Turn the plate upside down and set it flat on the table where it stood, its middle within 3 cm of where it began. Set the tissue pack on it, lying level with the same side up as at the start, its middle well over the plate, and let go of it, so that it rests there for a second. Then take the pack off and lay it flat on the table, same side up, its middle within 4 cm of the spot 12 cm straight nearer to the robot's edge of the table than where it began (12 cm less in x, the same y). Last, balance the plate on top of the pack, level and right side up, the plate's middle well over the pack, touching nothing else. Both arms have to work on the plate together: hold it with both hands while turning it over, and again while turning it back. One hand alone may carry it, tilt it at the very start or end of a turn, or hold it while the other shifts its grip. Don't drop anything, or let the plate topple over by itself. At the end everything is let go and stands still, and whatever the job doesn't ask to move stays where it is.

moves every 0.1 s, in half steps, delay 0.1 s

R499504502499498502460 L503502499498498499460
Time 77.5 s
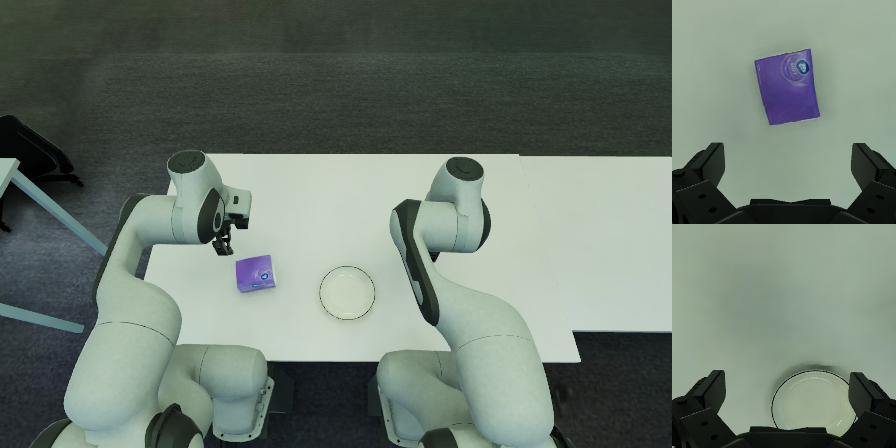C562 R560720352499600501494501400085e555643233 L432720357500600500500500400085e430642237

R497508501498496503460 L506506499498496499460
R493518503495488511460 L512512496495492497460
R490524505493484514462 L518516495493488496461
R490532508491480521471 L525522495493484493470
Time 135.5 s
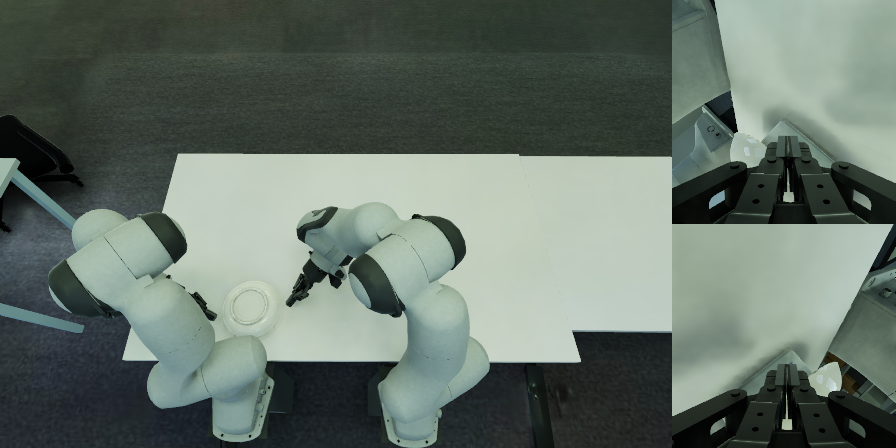C562 R464783330439553441513433427001e533649310 L406782320578552466487568572001e409646310

hold
hold
hold
R500500500497502501540 L502500501500498500540
R497498501494506501540 L502500501497494501540
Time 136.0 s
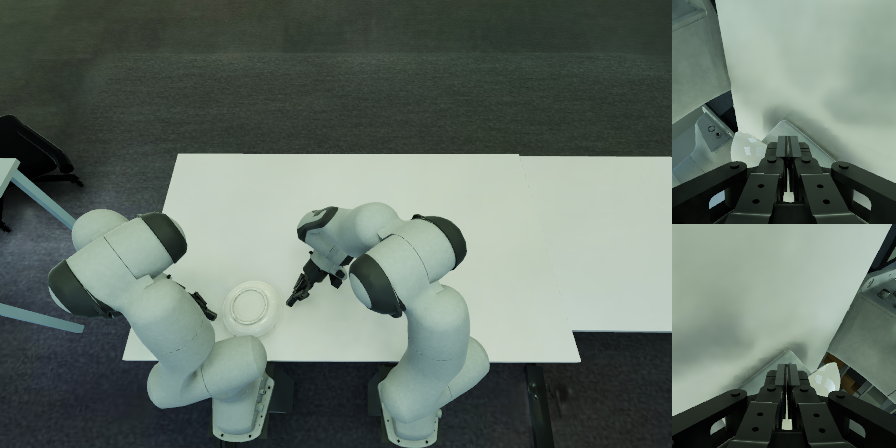C562 R464782330439552441512432428009e533649310 L406782320578552466486568572008e409646310

R496498502491514499540 L503498502491486499540
R494500501488520497540 L503496502488480497540
R494498498483526496540 L502496501483474496540
R493496500481530497531 L499498504479470496533
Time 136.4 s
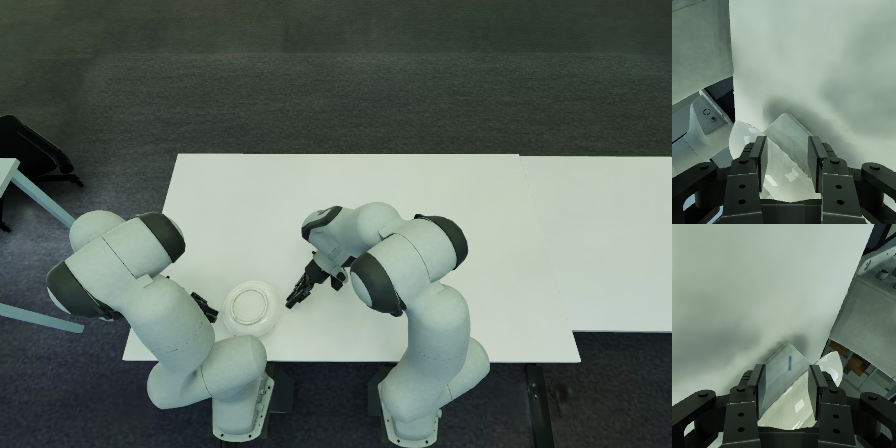C562 R464782330431548446499424435045e534648310 L407781320584547473476576561042e408647311

R493494500479532496522 L501496506479468496525
R492494502479532496513 L501496506478468497516
R490494501479530496500 L504496505479468499508
R491494499480532494500 L504496505481468497500
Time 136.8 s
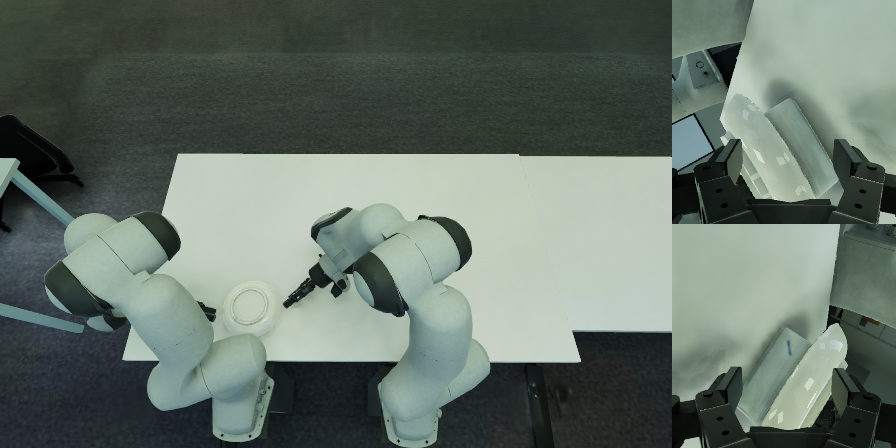C562 R462781331421542456482415451063e536647309 L408780321590542487466585540062e405648311

R493494500480532494500 L502496504479468496500
R493494500480532494500 L502496504479468496500
R492496502479530496500 L502498504479468499500
R493498500480532494500 L504498505479468499500
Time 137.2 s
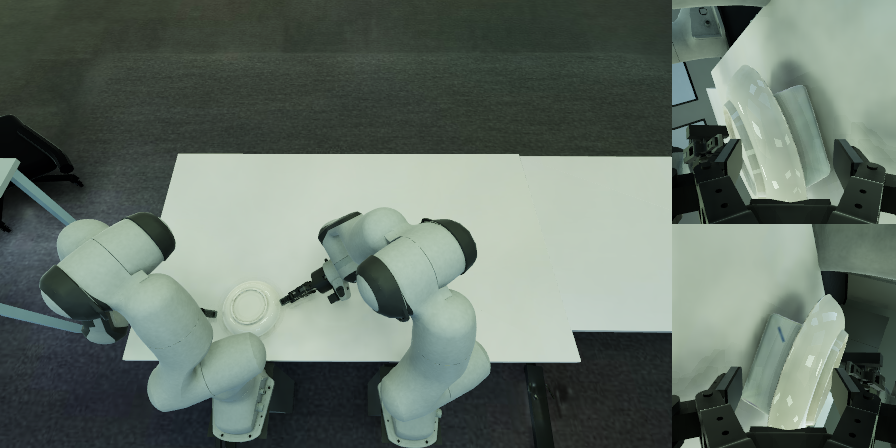C562 R461779331414539467471410468063e536646307 L409779321592539500461590519062e404648310

R493498500480532494500 L502496504479470499500
R493494500480530494500 L501494506481470497500
R493496500483524496500 L502496504485476497500
R493500500488518497500 L505498503487480498500
